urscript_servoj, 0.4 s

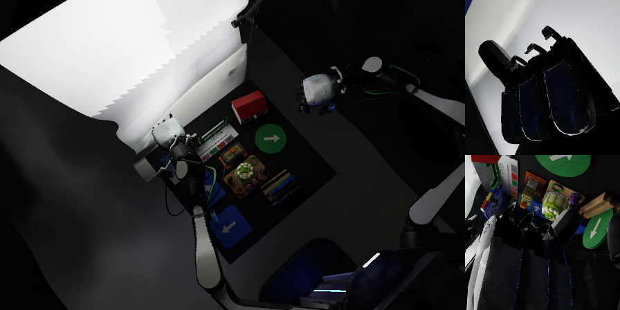R joints -16 -39 80 -97 55 27, 408 -291 161, -42 44 -79, -72 -69 -1, 24, tips 40 97 67, 43 46 72, 23 74 5, 38 72 -9, 49 71 -26. L joints 5 -86 102 49 22 7, 629 92 143, -3 -60 -80, 100 -5 0, 24, tips 34 -98 74, 34 -47 75, 17 -76 7, 31 -76 -4, 42 -79 -24. Camera 215 248 1392, 21 -19 -96, -68 -74 0
servoj([-0.2708, -0.6727, 1.3977, -1.6964, 0.9535, 0.4647]) # right
rq_move(189) # right
set_thumb([0.040, 0.097, 0.067]) # right
set_index([0.043, 0.046, 0.072]) # right
set_middle([0.023, 0.074, 0.005]) # right
set_ring([0.038, 0.072, -0.009]) # right
set_little([0.049, 0.071, -0.026]) # right
servoj([0.0840, -1.5060, 1.7820, 0.8537, 0.3778, 0.1285]) # left
rq_move(190) # left
set_thumb([0.034, -0.098, 0.074]) # left
set_index([0.034, -0.047, 0.075]) # left
set_middle([0.017, -0.076, 0.007]) # left
set_ring([0.031, -0.076, -0.004]) # left
set_little([0.042, -0.079, -0.024]) # left

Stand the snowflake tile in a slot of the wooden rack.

rq_move(173) # right
set_thumb([0.040, 0.096, 0.067]) # right
set_index([0.043, 0.047, 0.072]) # right
servoj([0.1065, -1.5132, 1.7919, 0.8785, 0.3592, 0.0935]) # left
rq_move(176) # left
set_thumb([0.034, -0.097, 0.074]) # left
